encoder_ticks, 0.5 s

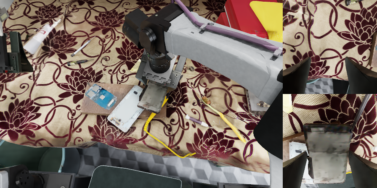R joints 44 127 111 -69 14 62, 318 -25 77, 23 -11 -97, -32 -95 3, 74. L joints 13 77 64 -44 7 10, 313 380 161, 56 1 -83, 1 -100 0, 61. Camera 54 -1 558, 43 5 -90, 5 -100 -3
2550,3488,3305,1267,2204,2759,74,2197,2926,2777,1552,2128,2164,61

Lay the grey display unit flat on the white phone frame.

2653,3581,3487,1150,2246,3002,33,2197,2926,2777,1552,2128,2164,60
